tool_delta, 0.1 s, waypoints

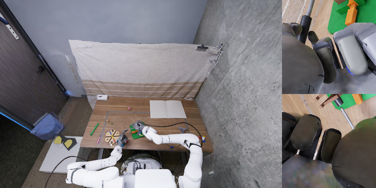R -30 1096 501, -7 99 7, 43 9 -90, 92, tips -25 -114 238, -28 -220 239, 4 -138 136, 28 -137 128, 36 -151 114. L -151 1180 532, 56 -18 81, -5 97 25, 14, tips -50 156 218, -49 177 219, -24 140 124, -1 144 121, 16 150 113. Camera 1317, 1 74 67, 100 -1 0

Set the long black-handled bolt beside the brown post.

R500500500500500500502t500499500i501502500m500500500 L505500501500500501486t500500500i500500500
